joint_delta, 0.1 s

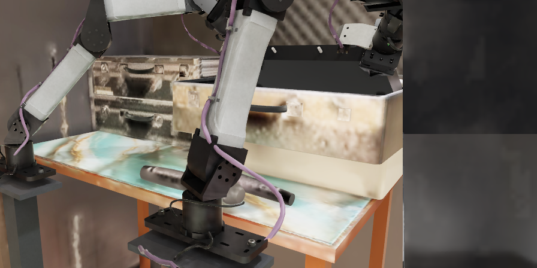R joints -27 106 98 -37 -44 -108, 481 -390 273, 76 40 -51, 57 -4 82, 48. L joints -43 132 139 -44 -21 -113, 492 -101 281, 79 -24 -56, 57 -4 82, 48. Camera -444 -614 309, 77 59 -22, 61 -79 0

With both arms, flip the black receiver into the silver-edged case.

R496495461565494503460 L499475415607460505458
